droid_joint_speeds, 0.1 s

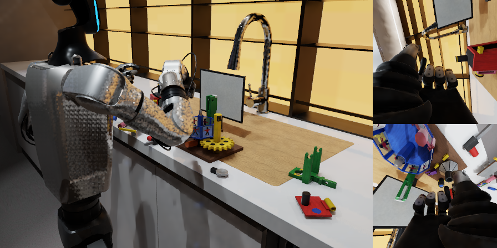R joints -55 -15 33 -4 -52 14 60, 335 57 117, -2 23 -97, -82 -56 -11, 32, tips -7 -73 142, -6 -119 144, 3 -82 91, 19 -84 92, 32 -91 85. L joints 9 41 15 -18 -29 -7 10, 317 246 205, 61 -71 34, 69 69 21, 24, tips -2 83 138, -2 122 139, 6 89 85, 19 95 84, 32 100 78. Camera -221 -670 378, 60 73 -33, 77 -64 0

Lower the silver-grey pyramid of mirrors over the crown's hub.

[-0.05, 0.27, -0.14, 0.47, 0.13, 0.21, -0.18, 0.55, 0.000, 0.000, 0.000, 0.000, 0.000, 0.000, 0.000, 0.000, 0.000, 0.000, 0.000, 0.000, 0.000, 0.000, 0.000, 0.00, 0.00, 0.00, 0.00, 0.00, 0.00, 0.00, 0.67, 0.000, 0.000, 0.000, 0.000, 0.000, 0.000, 0.000, 0.000, 0.000, 0.000, 0.000, 0.000, 0.000, 0.000, 0.000]
